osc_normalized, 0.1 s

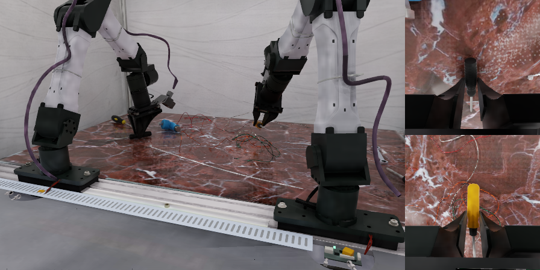R 419 -101 78, 62 37 -69, 31 -93 -22, 20. L 361 293 18, 11 -16 -98, -62 -78 6, 19. Camera -521 -251 311, 90 33 -28, 34 -94 -1

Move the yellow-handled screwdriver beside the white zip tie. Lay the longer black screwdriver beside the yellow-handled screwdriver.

[-0.046, 0.025, 0.060, -0.003, 0.007, -0.004, 0.86, -0.027, -0.007, 0.033, -0.001, -0.004, 0.081, 0.86]
